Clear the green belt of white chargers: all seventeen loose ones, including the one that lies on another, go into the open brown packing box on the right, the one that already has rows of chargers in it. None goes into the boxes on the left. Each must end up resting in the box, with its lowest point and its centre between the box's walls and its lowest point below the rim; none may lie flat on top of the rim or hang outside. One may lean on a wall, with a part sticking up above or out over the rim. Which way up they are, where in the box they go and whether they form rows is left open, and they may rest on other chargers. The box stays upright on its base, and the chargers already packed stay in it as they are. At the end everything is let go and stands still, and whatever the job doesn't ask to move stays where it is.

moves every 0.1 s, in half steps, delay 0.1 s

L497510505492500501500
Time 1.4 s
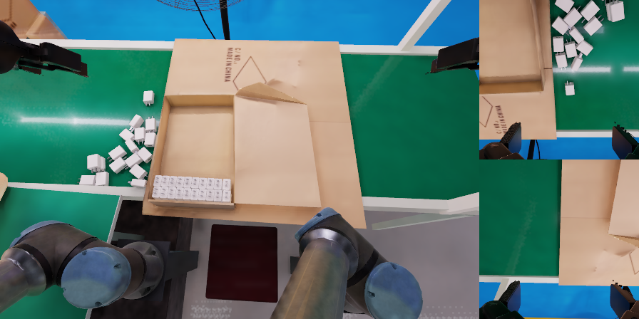C569 R592583328503586551400501503087 L413589333503589545400501506088

L486534514473500506500
L471564526449498509500
L458582530432496508500
L457580526434496501500
L466558517453496497500
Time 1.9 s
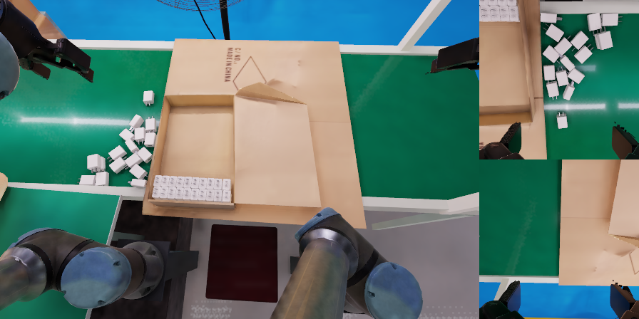C569 R592583328503586551400501503087 L408601337499599515400498505088

L483528509477498497500
L494506501
hold
hold
hold
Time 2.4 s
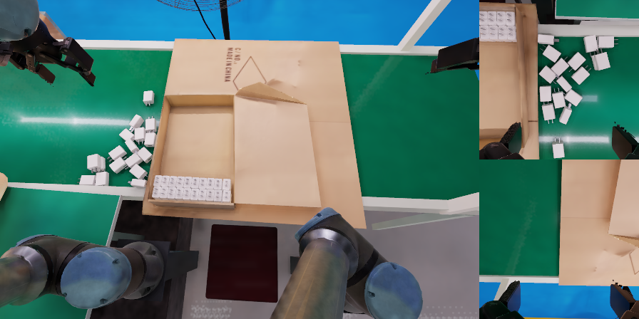C569 R592583328503586551400501503087 L405606338500600500400500504088

L496510503
L481542507500496500500
L461586508500490500500
L440630503500484500500
L424658489500480500500
L413678472500478500500
L412682450500478500500
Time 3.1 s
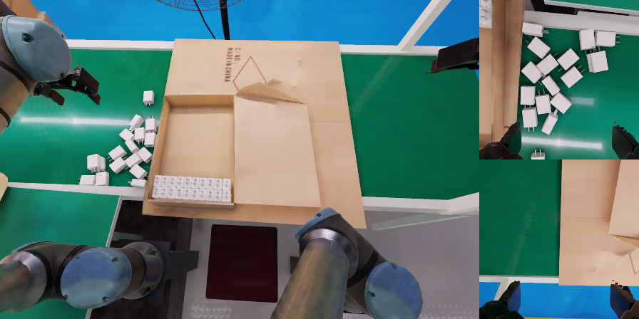C569 R592583328503586551400501503087 L394630338500600500400500493088

L415678431500478500500
L426660418500480500500
L439634416500482500500
L459602425500486500500
L474564449500492500500
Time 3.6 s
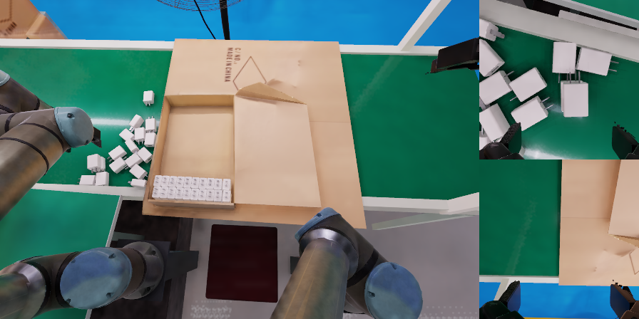C569 R592583328503586551400501503087 L377666322500600500403500478088

L490528475
L497508494
hold
hold
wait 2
L502504500500498500460
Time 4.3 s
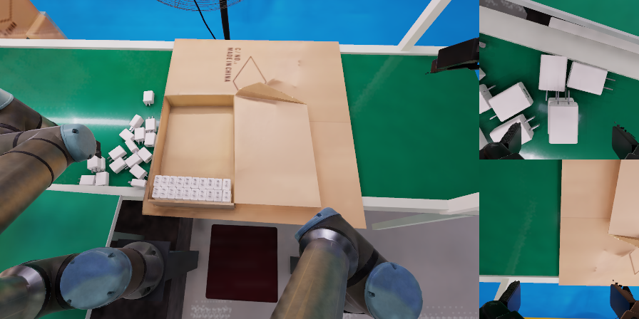C569 R592583328503586551400501503087 L374672318500600500403500475088

L502508502500496500460
L502508502500496500460
L502504502500498500475
L502514500500500500489
L500524500
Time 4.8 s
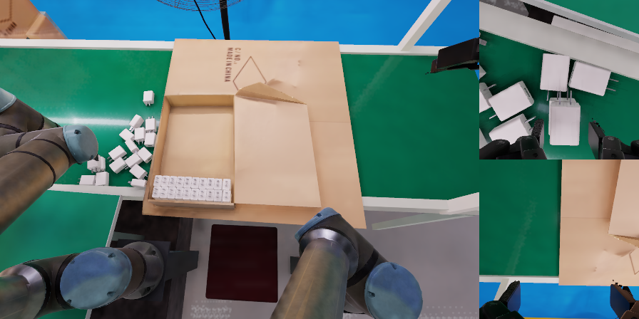C569 R592583328503586551400501503087 L375673318500600500404500474047

L500534500
L500532500
L500526498
L500514498
L500504500
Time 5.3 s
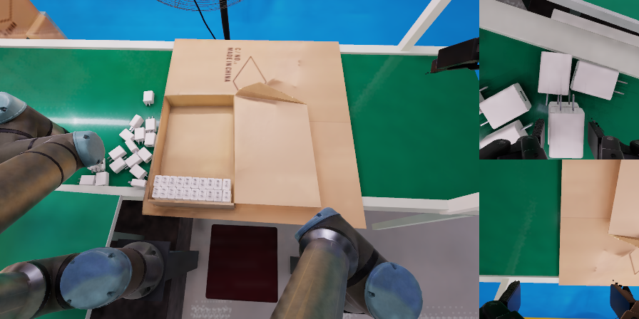C569 R592583328503586551400501503087 L375679318500600500404500474046

L500500500500500500460
L500500500500500500460
L500500500500500500460
L500500500500500500466
L500470500500500500466
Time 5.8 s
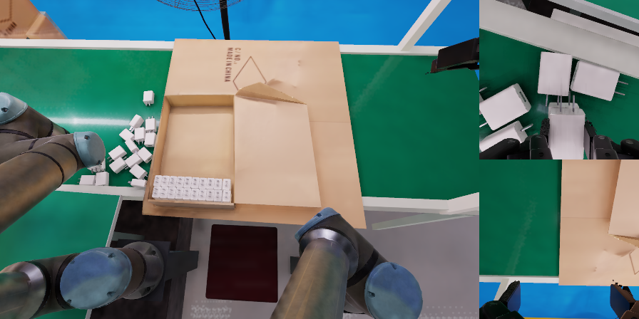C569 R592583328503586551400501503087 L375679318500600500404500474034

L500440500500500500466
L533418501500516500490
L567422500500532500490
L597426500500546500490
L599428500500546500490
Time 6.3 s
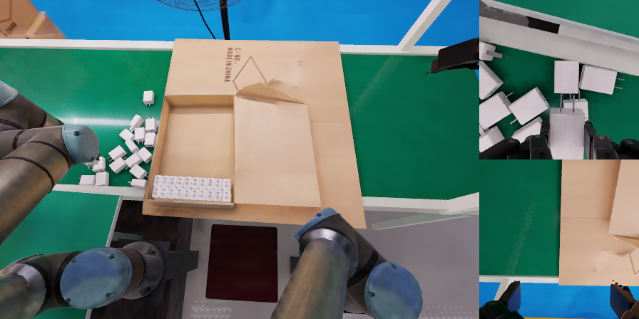C569 R592583328503586551400501503087 L382666318500600500401500486034

L601432500500546500490
L601434498500544500490
L603436497500544500490
L603434497500544500490
L603436499502546500490
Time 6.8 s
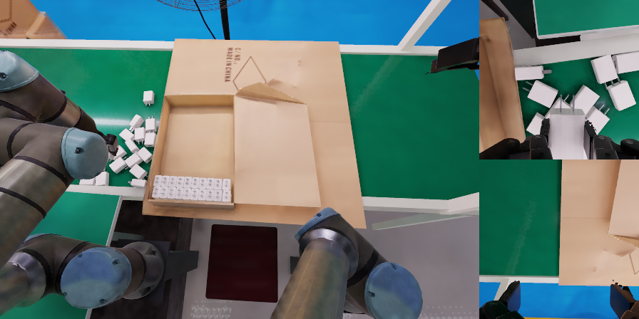C569 R592583328503586551400501503087 L405651317500600499402500521034

L603434499502546500490
L603436499500546500490
L603436499500546500490
L603438497500546500490
L603436497500546500490
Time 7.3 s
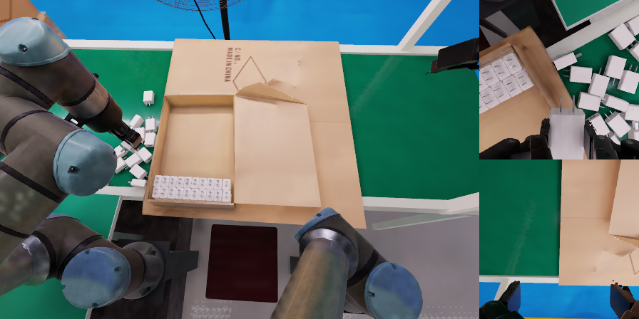C569 R592583328503586551400501503087 L428637317500600500416500554034

L564458499500528500490
L528482500500512500490
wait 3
L502506502500504500490
L509526505500514500490
L516554510500528500490
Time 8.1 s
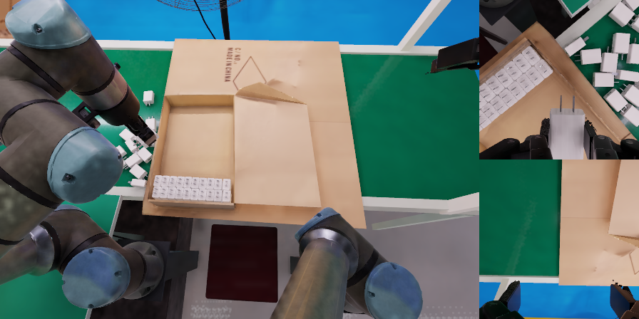C569 R592583328503586551400501503087 L439631317500600500427500568034

L522580513500542500490
L526598512500554500490
L525610508500560500490
L522616501500564500490
L517612493500562500490
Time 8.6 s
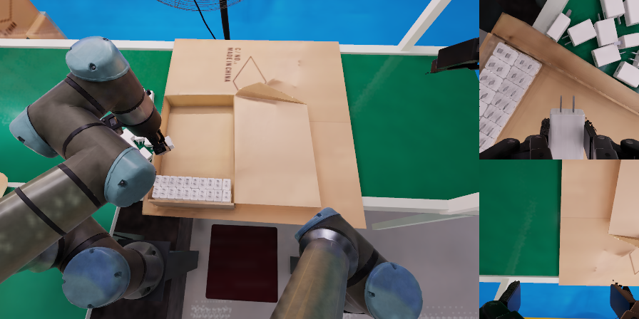C569 R592583328503586551400501503087 L444651319500600500456500590034

L512602488498560500490
L506586485498552500490
L502568486500540500490
L501542490500526500490
L499518496500512502490
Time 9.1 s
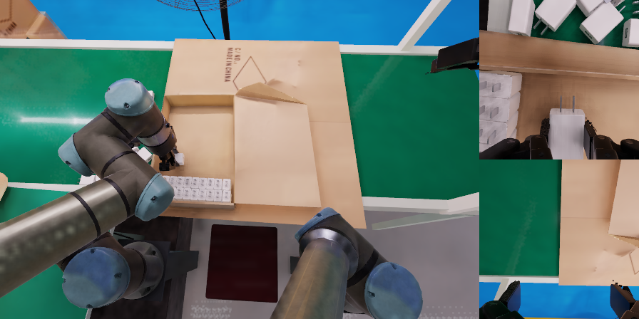C569 R592583328503586551400501503087 L446671317500600500495500600034

L500504500
hold
hold
hold
L500512500
L500524500
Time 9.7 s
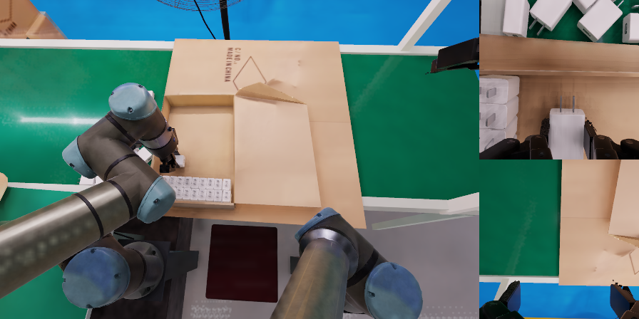C569 R592583328503586551400501503087 L446672317500600500498500600034

L500526500
L500514500
L500504500
L500500498500500500514
L500500498500500500512
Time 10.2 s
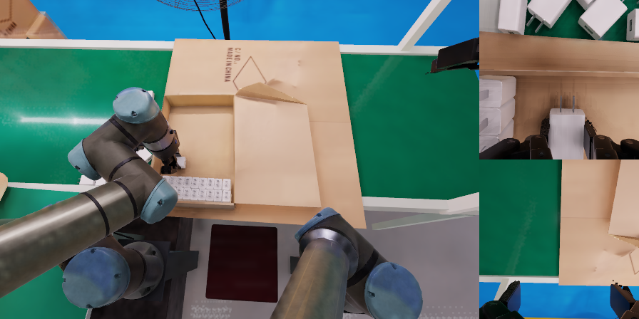C569 R592583328503586551400501503087 L446675317500600500498500600034

L500470500500500500512
L500440500500500500508
L483420535500516498500
L463426566500532498500
L449434592500544500500
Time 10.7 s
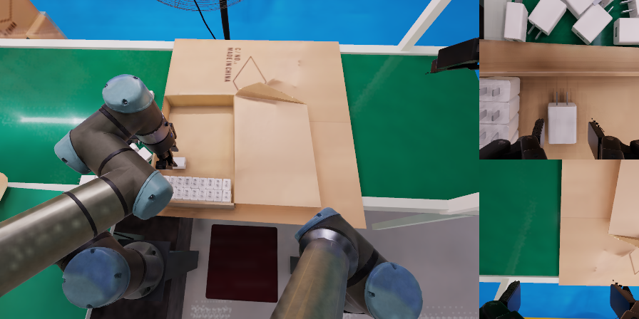C569 R592583328503586551400501503087 L445666320500600500504500600046

L448436590500544500500
L449436592500546500500
L449434592500546500500
L449436592500546500500
L447436593500544500500
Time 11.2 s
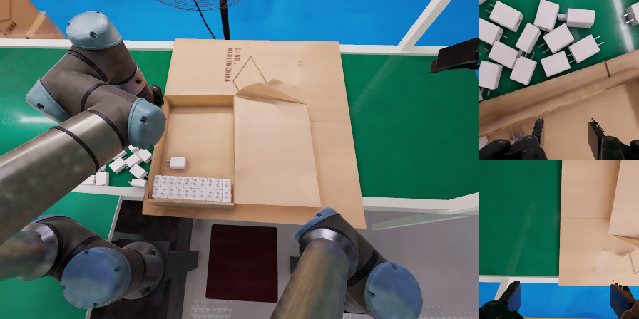C569 R592583328503586551400501503087 L433651341500600500539500592046

L447438593500544500500
L449436592500544500500
L466460559500528500500
L485482524500512500500
hold
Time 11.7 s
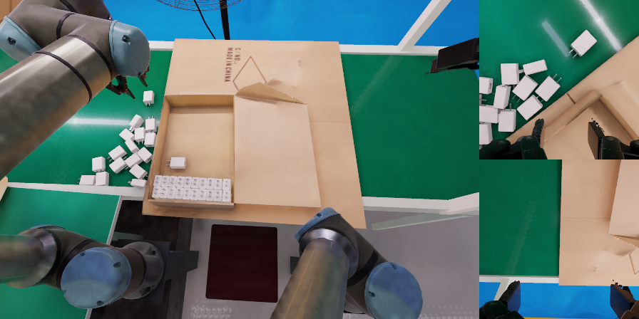C569 R592583328503586551400501503087 L423639359500600500564500577046

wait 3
L499502504500502500500
L496512513500510500500
L492526527500520500500
L486540542500528500500
L481554553500536500500
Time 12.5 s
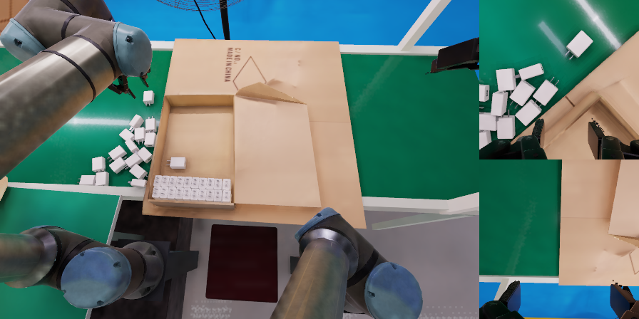C569 R592583328503586551400501503087 L422641361500600500570500572046

L476566560500542500500
L473574565500546500500
L467580565500548500500
L464584562500548500500
L462586556500548500500
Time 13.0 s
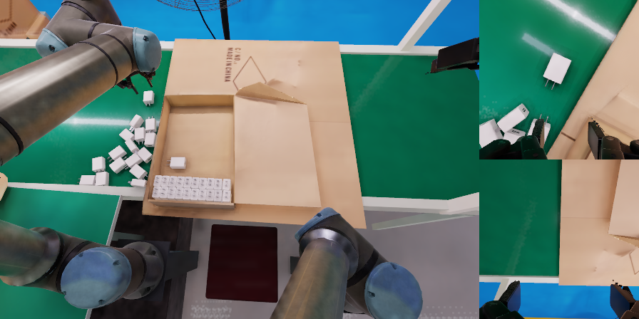C569 R592583328503586551400501503087 L417657375500600500590500544046

L463584552500544500500
L466578543498540500500
L471568535498534500500
L475552524500528500500
L482534515500518500500
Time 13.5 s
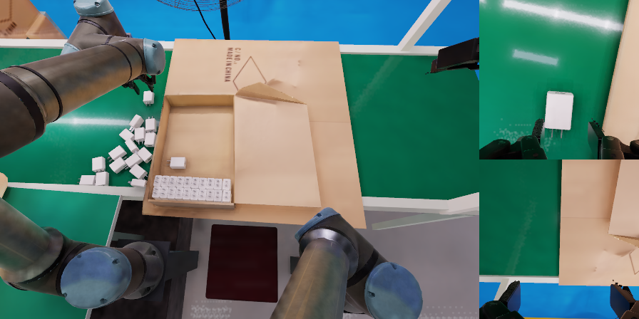C569 R592583328503586551400501503087 L410674385500600500599500514046

L491516507500508500500
L498506502
hold
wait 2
L498514500
L498526500
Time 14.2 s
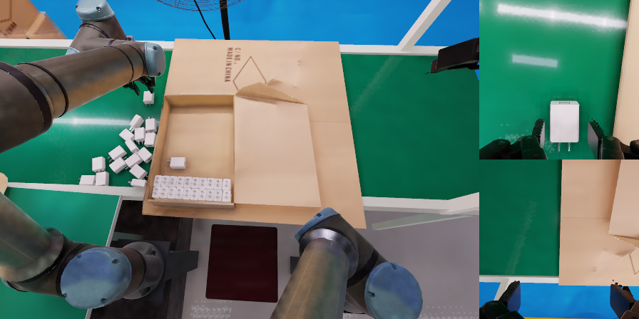C569 R592583328503586551400501503087 L408677386500600500600500508046

L500534500
L500534498
L500536498
L500530498
L500516500
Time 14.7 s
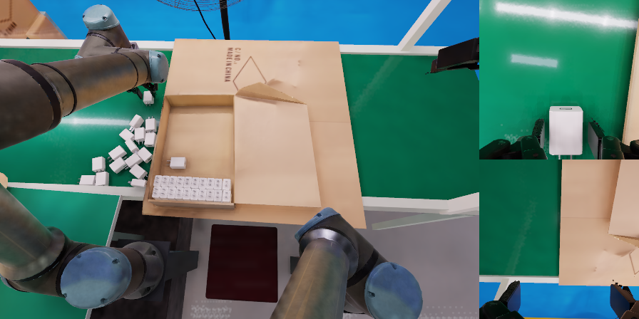C569 R592583328503586551400501503087 L408684386500600500600500508046

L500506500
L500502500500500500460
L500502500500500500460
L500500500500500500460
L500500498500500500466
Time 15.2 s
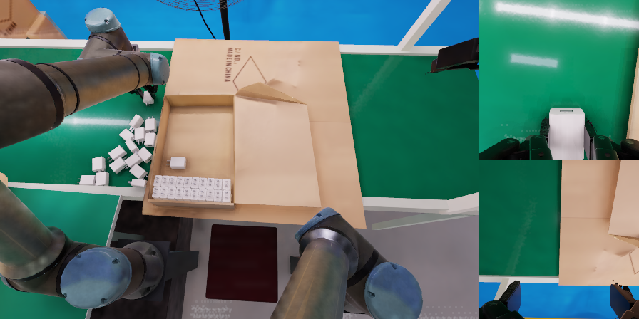C569 R592583328503586551400501503087 L408685386500600500600500508034

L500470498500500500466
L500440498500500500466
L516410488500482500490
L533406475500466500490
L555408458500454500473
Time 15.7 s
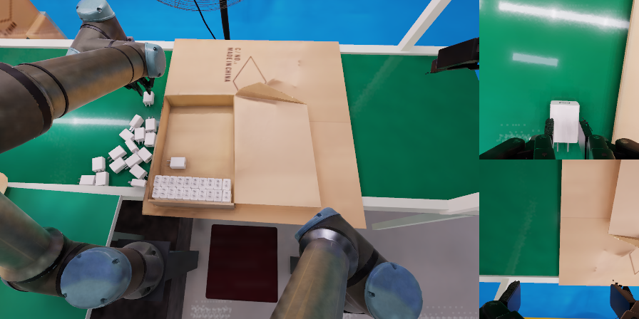C569 R592583328503586551400501503087 L409675385500600499599500514023

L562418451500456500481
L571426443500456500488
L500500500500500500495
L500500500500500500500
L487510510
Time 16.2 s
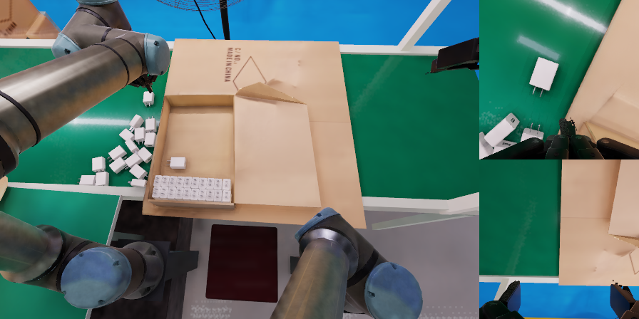C569 R592583328503586551400501503087 L418663378500600499593500536000

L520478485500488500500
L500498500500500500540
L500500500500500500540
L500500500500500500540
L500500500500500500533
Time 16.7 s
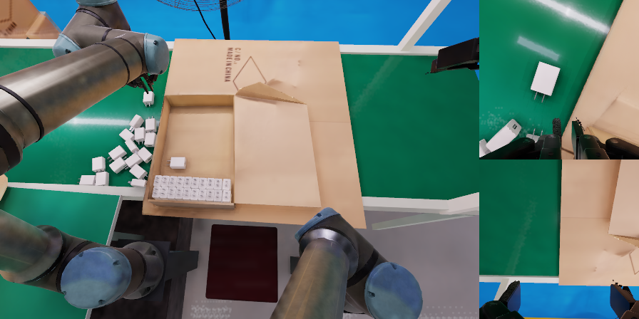C569 R592583328503586551400501503087 L419662377500600499593500538019

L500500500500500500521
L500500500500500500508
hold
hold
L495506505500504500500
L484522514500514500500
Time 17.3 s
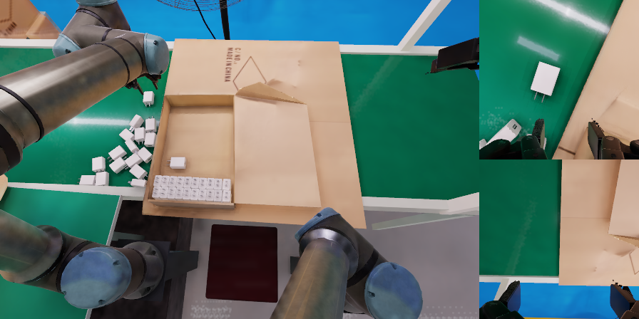C569 R592583328503586551400501503087 L419662377500600499593500538046

L468544529500528500500
L455562537502538500500
L451568537502540500500
L454562531500536500500
L469544521500526500500
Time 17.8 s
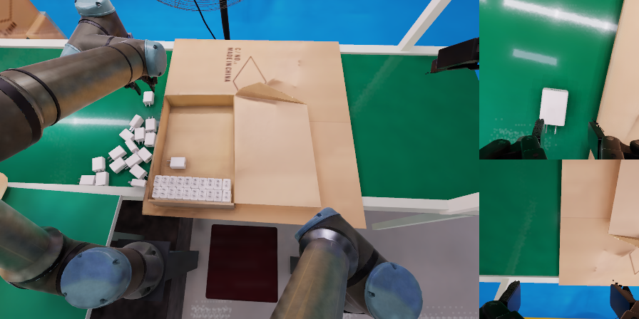C569 R592583328503586551400501503087 L411673384500600500599500515046

L483520510500512500500
L496506503
hold
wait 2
L500512500
L500524500
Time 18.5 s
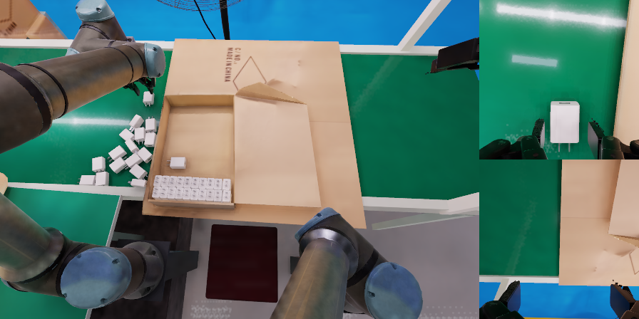C569 R592583328503586551400501503087 L408677386500600500600500507046

L500534500
L500534498
L500534498
L500526500
L500514500
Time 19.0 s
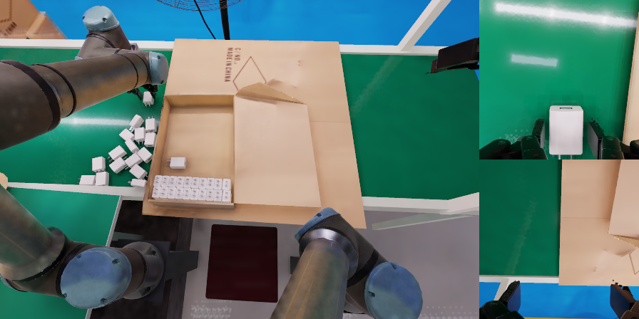C569 R592583328503586551400501503087 L408684386500600500600500507046

L500504500
L500500500500500500460
L500500500500500500460
L500500500500500500460
L500500500500500500466
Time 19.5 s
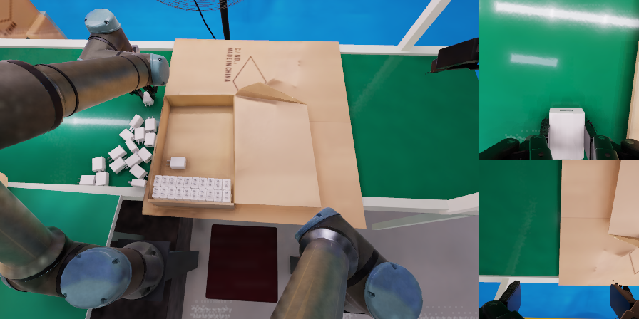C569 R592583328503586551400501503087 L408685386500600500600500507034

L500470500500500500466
L500440500500500500466
L516410488500484500490
L533404475502466500490
L555408460502454500490
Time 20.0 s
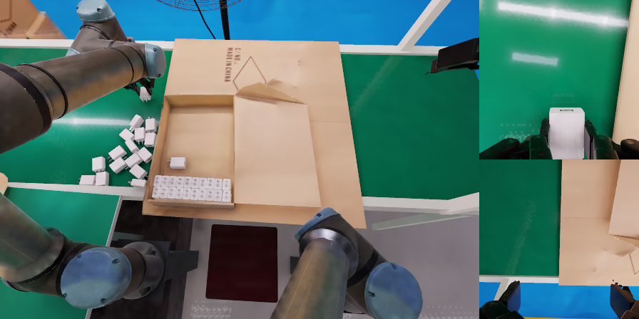C569 R592583328503586551400501503087 L409675384500600499599500512034

L562416451500454500490
L571426445500456500490
L571430443500456500490
L574434441500456500490
L574434441500456500490
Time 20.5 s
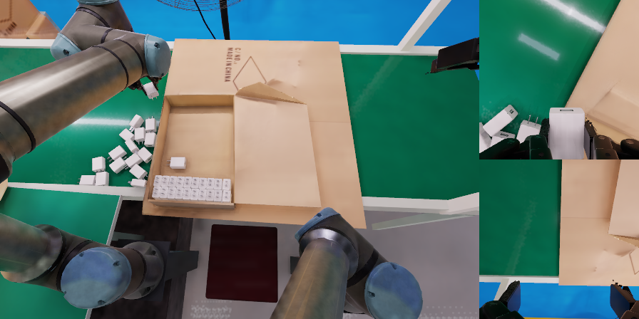C569 R592583328503586551400501503087 L424657373500600500588500547034

L576436439500456500490
L576438439500456500490
L549460461500472500490
L522482483500488500490
hold
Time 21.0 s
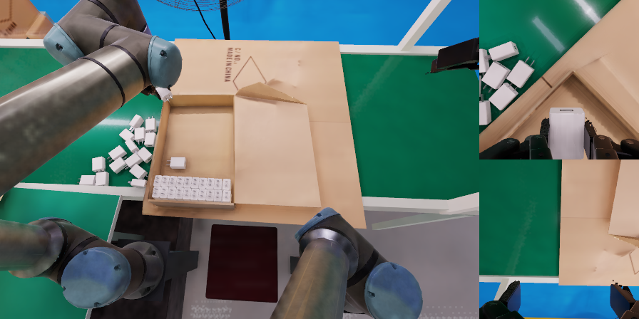C569 R592583328503586551400501503087 L439645362500600500571500571034

hold
L500504500500496500490
L502516500500488500490
L504532501500476500490
L506548501500464500490
L510560501500456500490
L512570496500448500490
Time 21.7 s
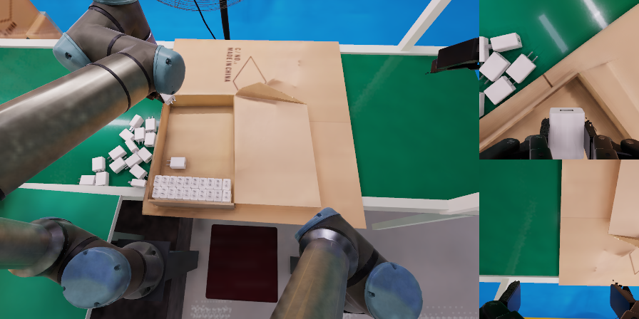C569 R592583328503586551400501503087 L439651362500600500558500581034

L511574494500444500490
L509574493500444500490
L509570491500446500490
L506564489500450500490
L506554489500456500490
